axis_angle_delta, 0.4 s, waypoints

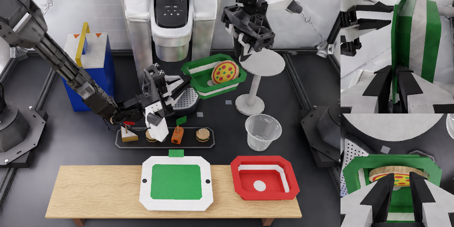R 106 -171 229, 0 1 -100, -91 -42 -1, 17. L 66 -35 187, 42 -89 17, 7 -16 -98, 4. Camera -497 0 668, 68 1 -74, 0 -100 -1

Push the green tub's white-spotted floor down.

right position: 0.3 -0.8 -2.2; rotation: -0.96 0.28 0.05 0.9; gripper: 1.8
left position: -0.5 0.1 -0.1; rotation: -0.84 -0.41 -0.36 1.2; gripper: 0.0
